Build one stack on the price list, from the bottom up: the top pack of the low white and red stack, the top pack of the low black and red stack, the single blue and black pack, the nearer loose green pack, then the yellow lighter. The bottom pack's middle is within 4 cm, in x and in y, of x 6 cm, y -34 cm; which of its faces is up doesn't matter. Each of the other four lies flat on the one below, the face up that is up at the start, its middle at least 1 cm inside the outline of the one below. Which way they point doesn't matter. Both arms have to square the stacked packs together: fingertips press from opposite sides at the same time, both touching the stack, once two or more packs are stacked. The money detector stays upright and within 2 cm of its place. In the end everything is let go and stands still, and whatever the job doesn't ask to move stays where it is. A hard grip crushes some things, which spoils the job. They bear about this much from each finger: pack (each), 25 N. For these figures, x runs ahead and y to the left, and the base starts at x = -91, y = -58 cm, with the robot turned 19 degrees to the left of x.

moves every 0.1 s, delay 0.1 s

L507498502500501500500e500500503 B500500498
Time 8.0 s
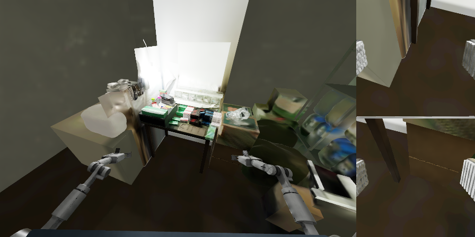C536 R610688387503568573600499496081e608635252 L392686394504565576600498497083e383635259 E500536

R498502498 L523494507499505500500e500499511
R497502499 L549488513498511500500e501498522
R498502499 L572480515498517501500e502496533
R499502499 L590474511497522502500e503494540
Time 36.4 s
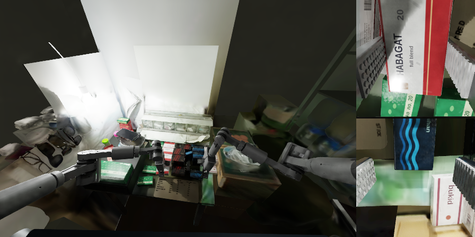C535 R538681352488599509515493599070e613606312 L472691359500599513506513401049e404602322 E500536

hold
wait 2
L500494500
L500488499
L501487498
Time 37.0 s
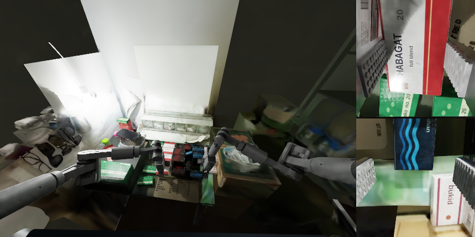C535 R538681352488599509515493599070e613606312 L472689358499599513505513401049e404601322 E500536

L501490499
L503493496500501500500
L505493492
L506492490500502500500
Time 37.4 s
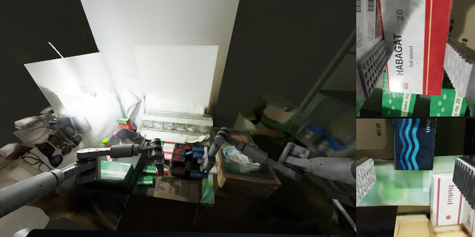C535 R538681352488599509515493599070e613606312 L472686356499599513505513401049e404600323 E500536

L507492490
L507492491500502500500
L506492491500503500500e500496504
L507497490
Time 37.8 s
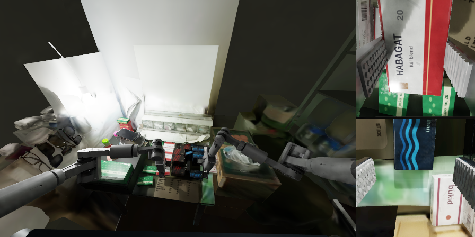C535 R538681352488599509515493599070e613606312 L476682351500599513501513401048e405600323 E500536

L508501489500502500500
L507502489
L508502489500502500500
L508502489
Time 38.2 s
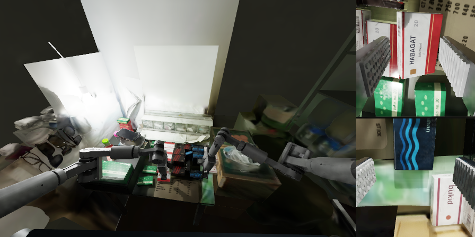C535 R538681352488599509515493599070e613606312 L479682347501599513498513401047e407600323 E500536

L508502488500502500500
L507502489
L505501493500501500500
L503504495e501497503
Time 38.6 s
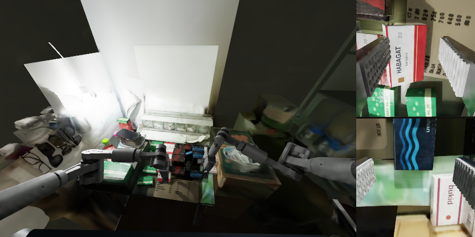C535 R538681352488599509515493599070e613606312 L482683344501599513496513401047e408601322 E500536

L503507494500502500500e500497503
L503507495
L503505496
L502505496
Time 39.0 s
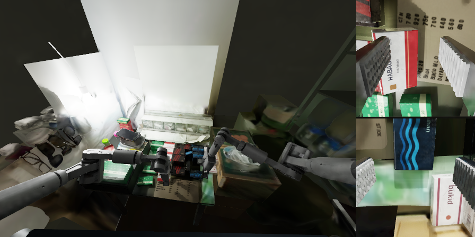C535 R538681352488599509515493599070e613606312 L483685341501599513495513401047e409601322 E500536

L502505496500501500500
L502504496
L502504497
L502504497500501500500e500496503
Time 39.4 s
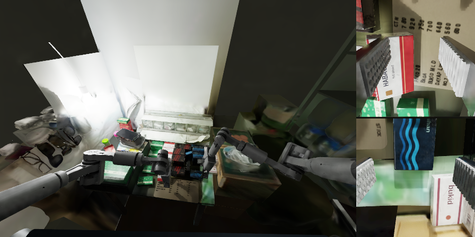C535 R538681352488599509515493599070e613606312 L484687340501599513494513401047e410601322 E500536

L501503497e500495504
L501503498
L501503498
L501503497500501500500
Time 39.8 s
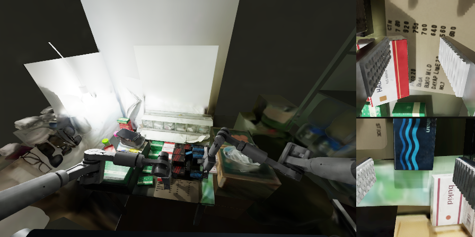C535 R538681352488599509515493599070e613606312 L484688339501599513493513401047e411601322 E500536

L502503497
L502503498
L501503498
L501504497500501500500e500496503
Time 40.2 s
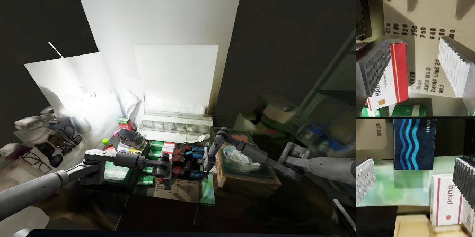C535 R538681352488599509515493599070e613606312 L485689338502599513492513401047e411601322 E500536

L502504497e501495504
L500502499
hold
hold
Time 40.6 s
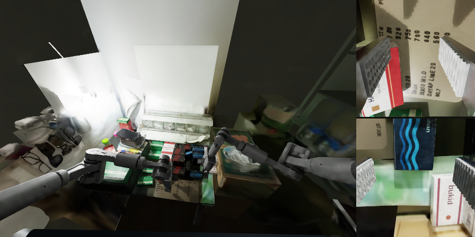C535 R538681352488599509515493599070e613606312 L485691336502599513491513401047e411600322 E500536

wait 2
L500494501506500499523
L499488501511500499523
L495490502510500500517
L493491505509500500500
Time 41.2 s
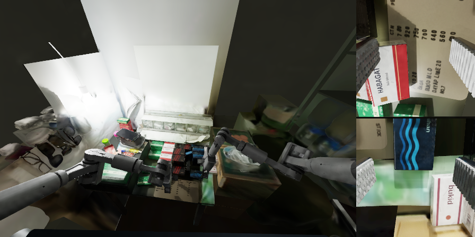C535 R538681352488599509515493599070e613606312 L485687338503597525492525404069e410601322 E500536

L492491505509500499500
L493493504507500499500
L494497503504501500500
L495499503503500500500
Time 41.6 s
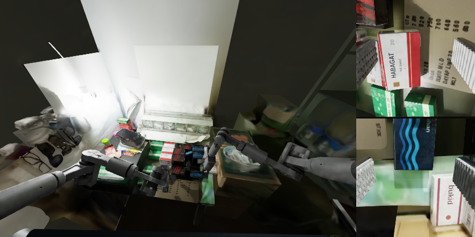C535 R538681352488599509515493599070e613606312 L482684340504593535492536407069e407602321 E500536

L496499503503500500500
L496499502503500500500
L496499502
L497500502502500500500e498497503
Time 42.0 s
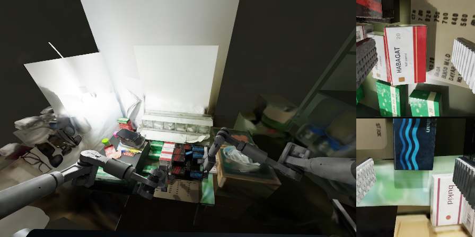C535 R538681352488599509515493599070e613606312 L480683341504592539493540408069e405602321 E500536

L497500503503500500500
L496499502
L496499502502500500500
L496499503503500500500
